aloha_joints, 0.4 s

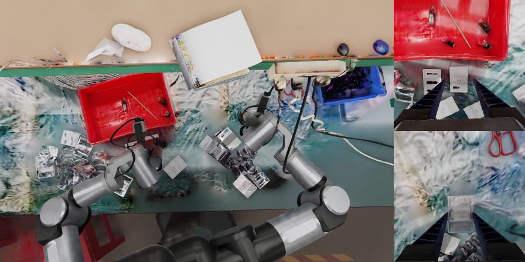R joints 1 -73 0 -113 -54 78 -24, 309 -477 67, 25 -23 -94, -68 -73 0, 60. L joints -75 20 -66 -92 49 89 13, 384 -52 73, 34 -4 -94, -14 -99 0, 73. Camera 279 -217 1071, 7 -3 -100, -39 -92 0
[-1.309, 0.351, -1.157, -1.600, 0.852, 1.557, 0.220, 0.71, 0.018, -1.269, 0.009, -1.976, -0.951, 1.367, -0.413, 0.58]

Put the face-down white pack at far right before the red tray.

[-1.297, 0.398, -1.155, -1.662, 0.850, 1.567, 0.211, 0.71, -0.063, -1.254, 0.062, -2.064, -0.926, 1.458, -0.313, 0.19]
